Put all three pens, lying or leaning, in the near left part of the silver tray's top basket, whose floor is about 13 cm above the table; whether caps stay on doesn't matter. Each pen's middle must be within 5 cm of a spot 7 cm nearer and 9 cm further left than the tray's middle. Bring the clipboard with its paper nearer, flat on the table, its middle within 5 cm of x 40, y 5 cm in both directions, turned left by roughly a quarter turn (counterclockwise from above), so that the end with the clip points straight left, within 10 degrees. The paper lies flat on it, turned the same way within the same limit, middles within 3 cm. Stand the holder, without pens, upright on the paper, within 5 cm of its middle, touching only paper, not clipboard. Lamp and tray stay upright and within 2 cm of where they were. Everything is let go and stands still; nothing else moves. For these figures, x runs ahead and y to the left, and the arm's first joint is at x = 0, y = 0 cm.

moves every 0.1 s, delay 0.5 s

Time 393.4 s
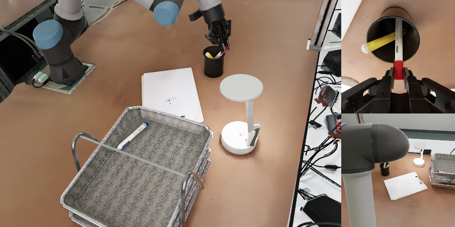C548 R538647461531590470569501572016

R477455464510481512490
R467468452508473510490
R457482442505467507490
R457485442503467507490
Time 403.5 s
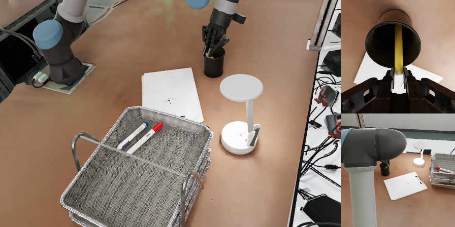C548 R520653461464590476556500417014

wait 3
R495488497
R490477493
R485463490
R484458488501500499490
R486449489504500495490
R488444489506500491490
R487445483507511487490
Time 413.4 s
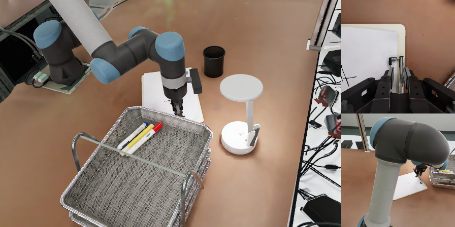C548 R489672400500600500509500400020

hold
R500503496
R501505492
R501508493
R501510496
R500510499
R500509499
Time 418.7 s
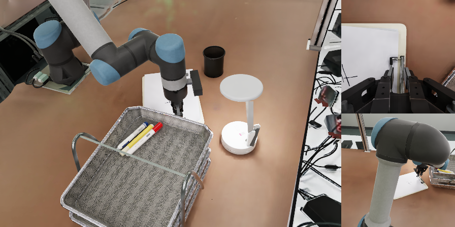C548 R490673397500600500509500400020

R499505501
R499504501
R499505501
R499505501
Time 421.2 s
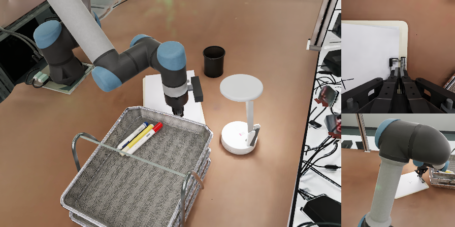C548 R489676396499600501509501400001

R501498499
hold
hold
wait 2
R500497500500500499518
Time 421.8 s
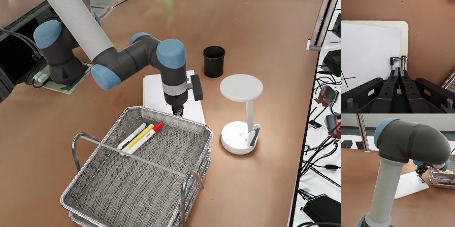C548 R490675396500600501509501400001

R500495500500500499518
R500493500500500500518
R500493500500501500506
R500495499
R500498499
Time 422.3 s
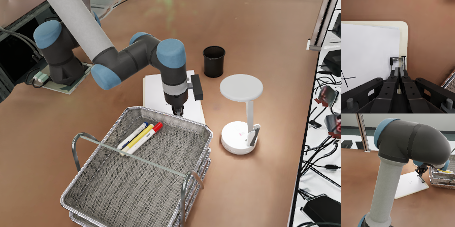C548 R490675396500600500509501400001

hold
hold
R500507495500499501500
R502512490
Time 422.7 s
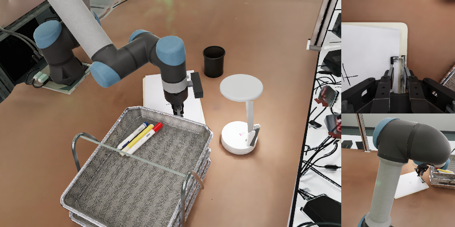C548 R490672396501600500508500400020

R502515491
R501513495
R499512499
R499512500
R498509500
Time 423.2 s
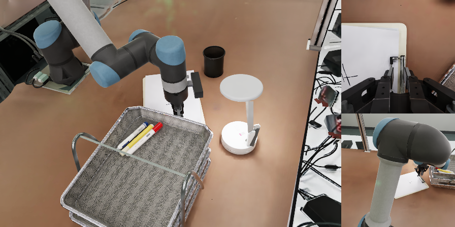C548 R490674395500600500509500400020

R498508501
R497507502
R497507502
R497507502
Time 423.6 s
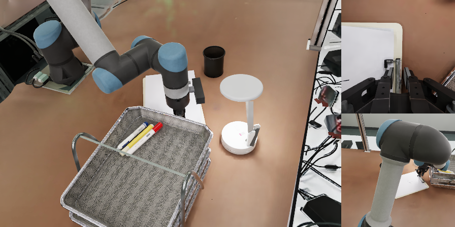C548 R491677393500600500509500400020

R497507502
R497507502
R497507502
R497507502500500501480
R497507502500500501480
R497506502500500501481
R496504504501500502490
R496506504501500502490
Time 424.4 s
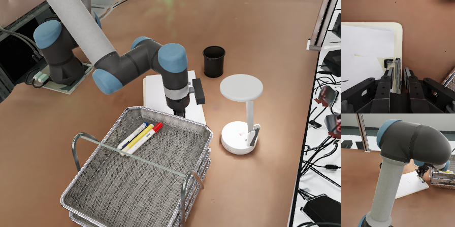C548 R491677393501600500509499400020

R500500500500500500490
R500500500
R501497498
hold
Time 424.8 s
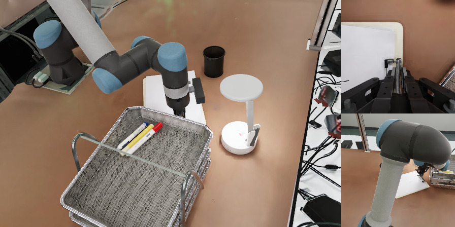C548 R491677393501600499509499400010

hold
hold
R500496500
R500492500
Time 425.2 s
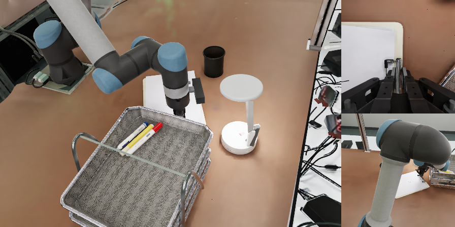C548 R491676393501600499509499400010

R500493500
R500496500
hold
hold
hold
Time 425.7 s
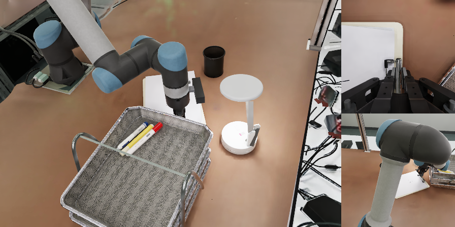C548 R491675393500600499509499400010

hold
R501500503500497500490
R502500506500493500490
R503500511500488500492
R504500514501485500500
R505500519501480500500
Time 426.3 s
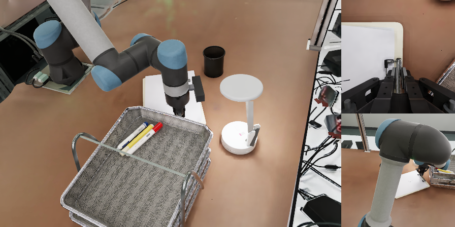C548 R491674393500600499509499400010

R500500500500500500500
R500500500500500500499
R499500497500504500499
R502501505501495500499
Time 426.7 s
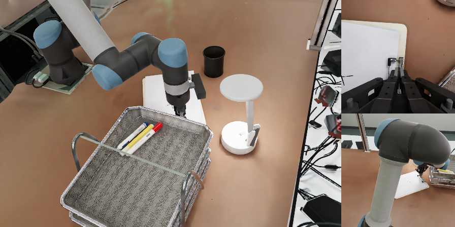C548 R492674395501600499521499402001

R500502502
R500502501
R500502501
hold
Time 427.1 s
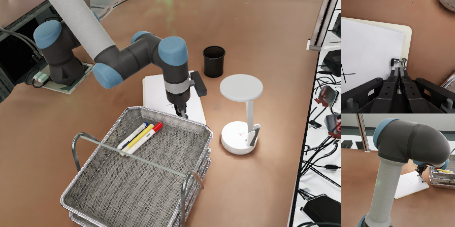C548 R492674397501600499527499404001

hold
R500502500500501500518
R499501499500502500518
R499501498500503500518
R498501498500503501506
R499501497500504501500
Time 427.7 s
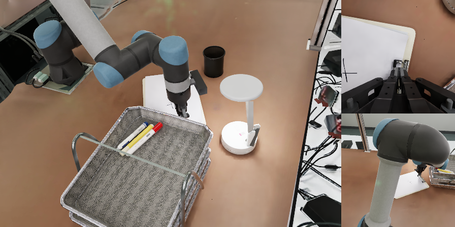C548 R492674397501600500526499404001

R499501497500504500500
R499501497500504500500
R498501497500503500500
R498500497500503500500
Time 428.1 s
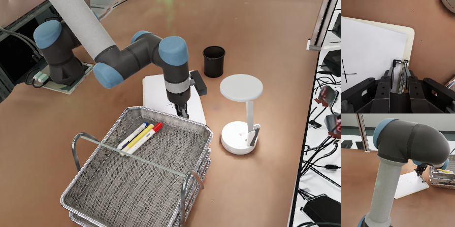C548 R492674396501600500524499403019

R498500497500503500500
R499500497501503500500
R498501496501504500500
R498501496500504500500
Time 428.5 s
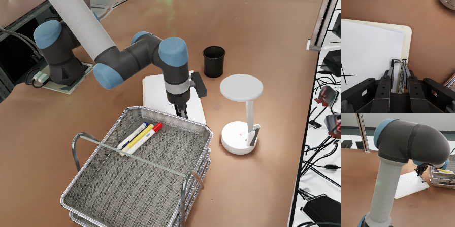C548 R492674396500600500519500402019

R498501496500504500500
R498501497500503501500
R499501497500503501500
R499501498
